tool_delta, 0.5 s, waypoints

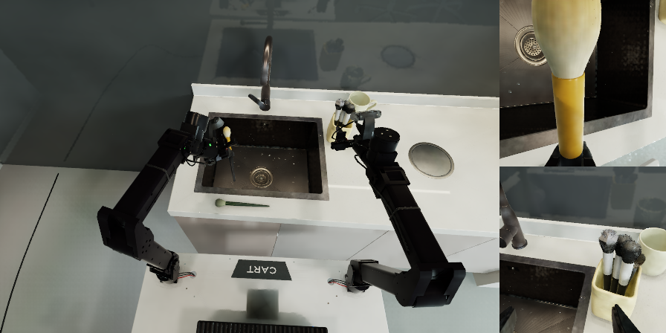R 313 673 542, -15 33 93, 99 1 15, 65. L -65 741 489, 58 75 32, 81 -59 -7, 13. Camera 912, 0 86 51, 100 0 0

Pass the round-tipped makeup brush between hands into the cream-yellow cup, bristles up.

R515409423544505486501 L500596517438531583487
